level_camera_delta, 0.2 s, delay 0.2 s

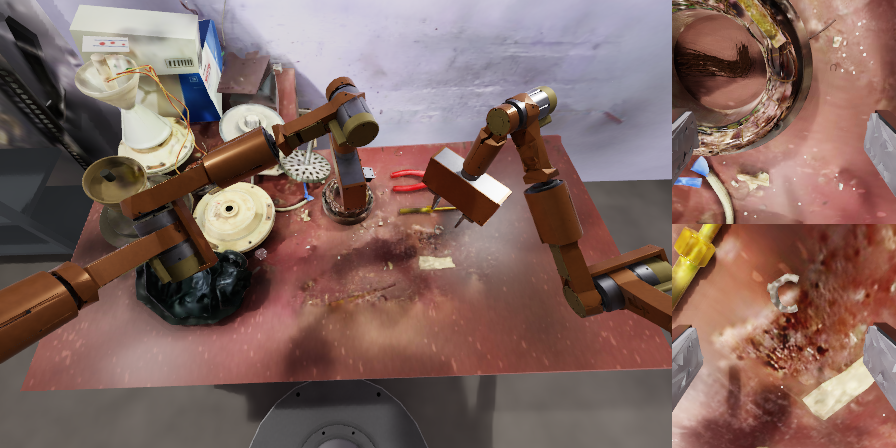R 252 639 371, 0 100 0, 69 0 -72, 58. L 26 607 401, 7 100 2, 18 1 -98, 59. Base. Head 0 62. Camera 722, 0 88 47, 100 0 0

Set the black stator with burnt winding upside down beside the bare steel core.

R499500499500500500501 L510534496498501507499 B500500499 E500500
